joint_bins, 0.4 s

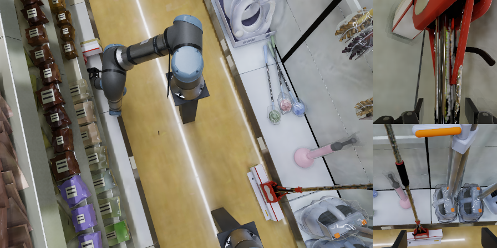R joints -73 -54 -112 -78 81 16, 373 -426 1067, 46 -2 -89, -2 -100 1, 88. L joints -288 -212 -42 42 76 74, -633 781 163, -70 49 -52, 62 7 -78, 54. Camera -118 2 1645, 6 18 -98, 95 -30 0

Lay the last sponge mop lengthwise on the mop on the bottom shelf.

128 128 128 128 128 128 255 129 131 121 133 127 128 205
